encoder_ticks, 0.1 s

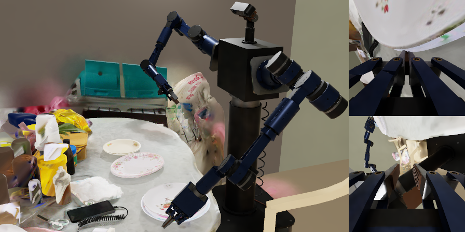R joints 138 2 115 -6 62 -16, 226 -251 194, -25 88 -41, -35 -48 -81, 27. L joints 45 13 -74 4 -32 6, 561 568 32, 47 -38 -80, -60 52 -61, 0. Camera 935 1678 851, -32 -88 -34, -94 34 0
3615,2068,3358,1978,2751,1862,27,2556,2191,1209,2089,1689,2117,0

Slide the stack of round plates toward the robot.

3635,2058,3353,1973,2734,1865,26,2555,2192,1210,2091,1682,2118,0
